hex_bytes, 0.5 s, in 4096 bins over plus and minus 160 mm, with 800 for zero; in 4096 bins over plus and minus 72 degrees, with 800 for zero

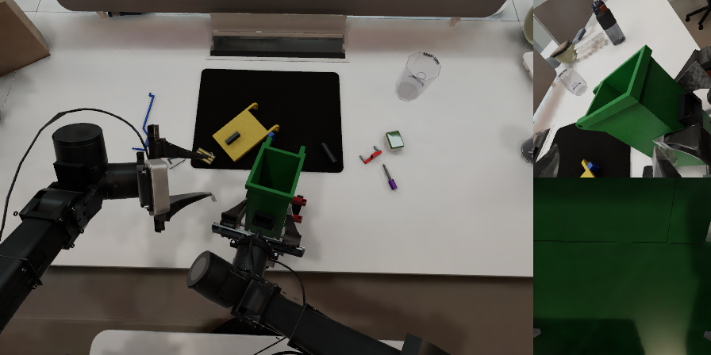R 6 637 184, 27 27 92, -96 0 28, 76. L -104 535 205, 96 23 15, 2 51 -86, 58. Camera 756, 0 94 35, 100 0 0

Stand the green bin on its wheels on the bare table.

8917FF76380080080097780080080080080080057C
